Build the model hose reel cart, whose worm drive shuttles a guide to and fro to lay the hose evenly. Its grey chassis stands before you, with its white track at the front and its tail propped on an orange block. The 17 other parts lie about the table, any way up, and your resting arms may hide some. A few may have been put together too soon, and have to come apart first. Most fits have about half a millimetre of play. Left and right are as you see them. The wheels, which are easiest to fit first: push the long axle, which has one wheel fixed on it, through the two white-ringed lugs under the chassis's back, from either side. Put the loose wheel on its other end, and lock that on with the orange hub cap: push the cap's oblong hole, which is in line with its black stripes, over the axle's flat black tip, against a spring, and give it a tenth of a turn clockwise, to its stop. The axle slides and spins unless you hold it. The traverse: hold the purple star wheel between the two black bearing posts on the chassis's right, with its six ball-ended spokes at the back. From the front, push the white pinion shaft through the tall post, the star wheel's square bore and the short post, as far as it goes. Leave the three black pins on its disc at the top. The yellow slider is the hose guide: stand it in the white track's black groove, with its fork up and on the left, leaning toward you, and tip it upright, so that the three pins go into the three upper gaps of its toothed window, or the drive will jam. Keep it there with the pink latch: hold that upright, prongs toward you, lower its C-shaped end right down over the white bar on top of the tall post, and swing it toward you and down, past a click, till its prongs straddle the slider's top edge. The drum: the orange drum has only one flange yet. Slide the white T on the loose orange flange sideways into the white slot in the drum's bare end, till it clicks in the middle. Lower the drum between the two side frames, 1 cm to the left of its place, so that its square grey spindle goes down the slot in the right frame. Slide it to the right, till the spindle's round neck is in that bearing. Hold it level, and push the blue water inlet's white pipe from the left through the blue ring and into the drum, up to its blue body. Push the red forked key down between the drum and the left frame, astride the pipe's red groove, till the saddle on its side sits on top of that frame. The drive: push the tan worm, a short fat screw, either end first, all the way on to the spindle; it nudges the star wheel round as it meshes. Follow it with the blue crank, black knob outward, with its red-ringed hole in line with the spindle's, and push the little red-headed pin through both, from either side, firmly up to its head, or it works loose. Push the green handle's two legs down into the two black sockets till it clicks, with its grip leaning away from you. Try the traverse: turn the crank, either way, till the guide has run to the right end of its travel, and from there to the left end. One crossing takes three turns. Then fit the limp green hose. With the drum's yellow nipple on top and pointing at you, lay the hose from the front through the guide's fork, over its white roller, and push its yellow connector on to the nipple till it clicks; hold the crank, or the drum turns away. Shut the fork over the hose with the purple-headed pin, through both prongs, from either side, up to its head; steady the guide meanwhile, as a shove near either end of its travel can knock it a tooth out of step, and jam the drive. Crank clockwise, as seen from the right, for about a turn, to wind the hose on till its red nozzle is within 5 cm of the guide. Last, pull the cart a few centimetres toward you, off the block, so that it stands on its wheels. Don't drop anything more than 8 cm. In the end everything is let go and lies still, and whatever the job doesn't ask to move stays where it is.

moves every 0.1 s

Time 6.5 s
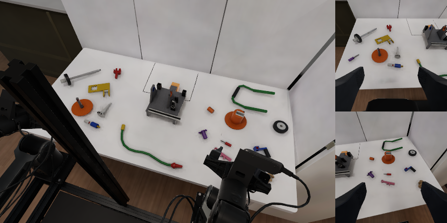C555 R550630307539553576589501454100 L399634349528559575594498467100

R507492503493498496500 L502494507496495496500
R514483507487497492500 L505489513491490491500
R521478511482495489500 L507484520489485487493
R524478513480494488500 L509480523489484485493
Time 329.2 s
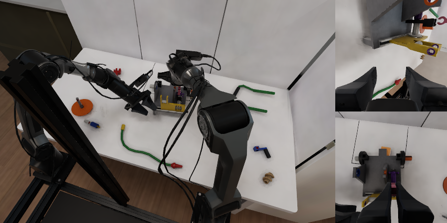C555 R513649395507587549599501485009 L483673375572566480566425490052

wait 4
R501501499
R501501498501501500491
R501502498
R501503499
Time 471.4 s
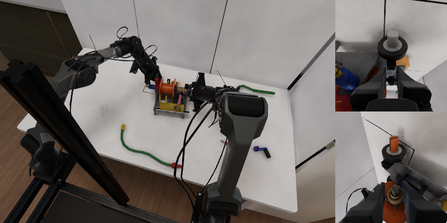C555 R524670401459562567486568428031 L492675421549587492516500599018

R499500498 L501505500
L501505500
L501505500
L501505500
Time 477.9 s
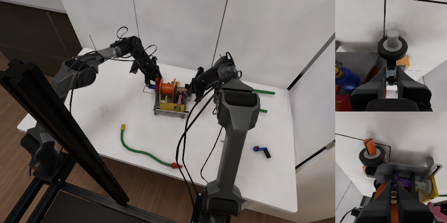C555 R523670400452585521484516402010 L492675421549587492516500599018

R501501497490501502490 L501505500
R501501498496501501490 L501505500
L501504500
L501504500
L501505500
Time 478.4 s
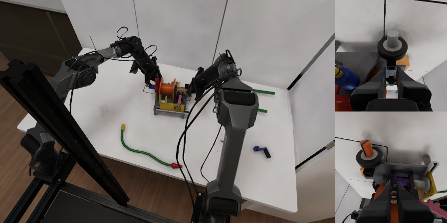C555 R523670400451586518484511402010 L492675421549587492516500599018

L501505500
L501504500
L501504500
L501505500
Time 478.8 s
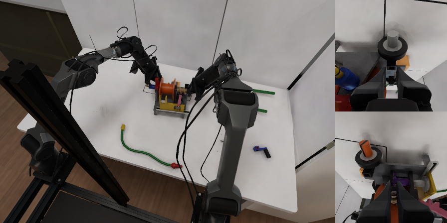C555 R523670399451586517483510402010 L492675421549587492516500599018

L501505500
R500500500499500500516 L501504500
R500500500499500500516 L501504500
R500500500500500500512 L501505500
R501502500 L501505500
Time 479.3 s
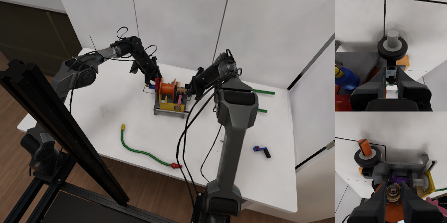C555 R523670399450585516484509402024 L492675421549587492516500599018

R501502501 L501505500
R501502501 L501505500
R501501501 L501504500
L501505500
R508488498503502499500 L501505500
R515475496505503498500 L501504500
R524469491506503496500 L501504500
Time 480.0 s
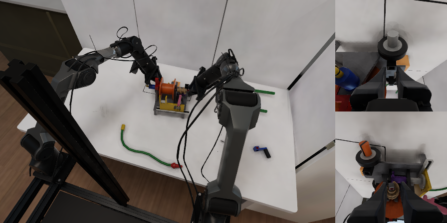C555 R525667398452586519482511402024 L492675421549587492516500599018

R530469488507503494500 L501505500
R532485480504500492506 L501505500
R533499475501498490506 L501505500
R534507472499496489500 L501505500
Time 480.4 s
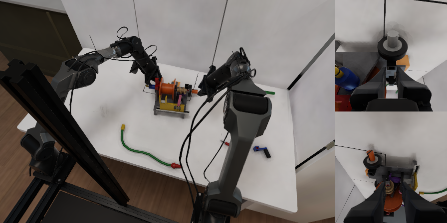C555 R534662392458588522481515403030 L492675421549587492516500599018

R524506481499497492500 L501504500
R524505481499496492500 L501504500
R526505478499496491500 L501505500
R531507473499496490500 L501505500
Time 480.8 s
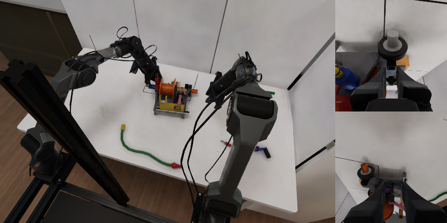C555 R544665384466592518486514402030 L492675421549587492516500599018

R524505480500497492500 L501504500
R525505481500497492508 L501504500
R527506478499496491508 L501505500
R532508473499495489505 L501505500
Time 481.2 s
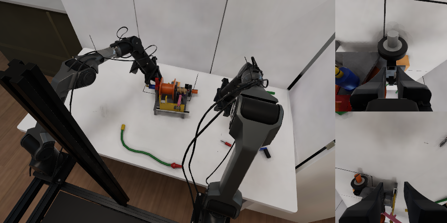C555 R552668376474595515491513401037 L492675421549587492516500599018

R525505480499496492500 L501504500
R525505481499496492500 L501504500
R527506479499496491500 L501505500
R532508473499496489500 L501505500
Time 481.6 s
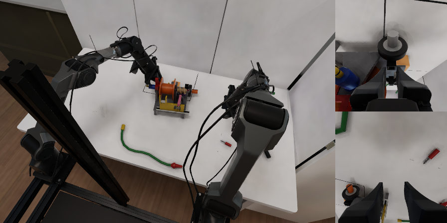C555 R559670370480597512495512401038 L492675421549587492516500599018

R525505480499497491500 L501505500
R525505480499496491508 L501505500
R528506478499496491508 L501505500
R533508473499495490500 L501505500
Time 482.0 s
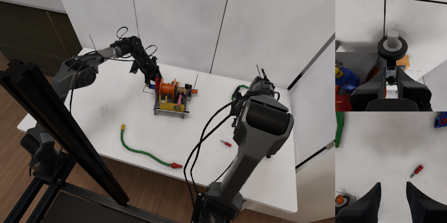C555 R569673361490599509499509400046 L492675421549587492516500599018

R525505481499496492500 L501505500
R525505481499496491505 L501504500
R527505479499496491505 L501504500
R533507473499495489500 L501505500
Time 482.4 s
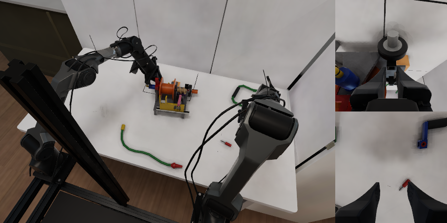C555 R577676353499600507504507400050 L492675421549587492516500599018

R525505480499496492500 L501505500
R525505481499496491500 L501505500
R528505479499496491500 L501504500
R531506475498495490500 L501504500
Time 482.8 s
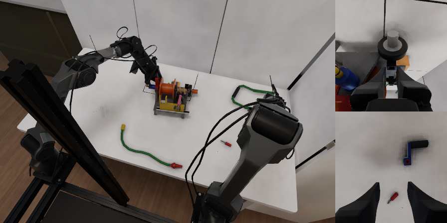C555 R585678346507600505507505400050 L492675421549587492516500599018

R525504480499496492500 L501505500
R522504484499496492508 L501505500
R519503487499497493508 L501505500
R518503487499497494500 L501504500
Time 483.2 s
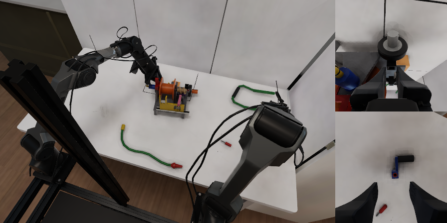C555 R591680340514599504510503401057 L492675421549587492516500599018

R516502488499497495500 L501504500
R513502491500497496500 L501505500
R511501493500497496500 L501505500
R509501494500498496500 L501504500
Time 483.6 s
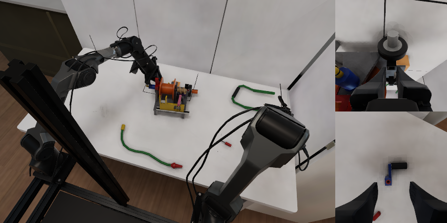C555 R595681337517598504512501401057 L492675421549587492516500599018

R509500494500498497500 L501505500
R509500494500499497500 L501505500
R509500495500499497500 L501504500
R506500496499498497500 L501504500
